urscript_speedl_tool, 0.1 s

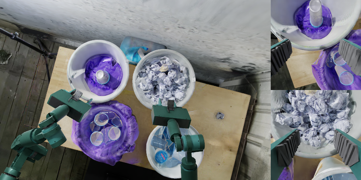R 146 1072 -17, -2 88 48, 99 8 -11, 55. L -241 1050 9, 18 94 30, 86 0 -51, 79. Camera 1384, 0 100 4, 100 0 0

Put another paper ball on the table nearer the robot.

speedl(in_tool([-0.042, -0.022, 0.120, -0.02, -0.05, -0.05]), a=5) # right
rq_move(81) # right
speedl(in_tool([0.000, 0.000, 0.000, 0.00, 0.00, 0.00]), a=5) # left
rq_move(8) # left
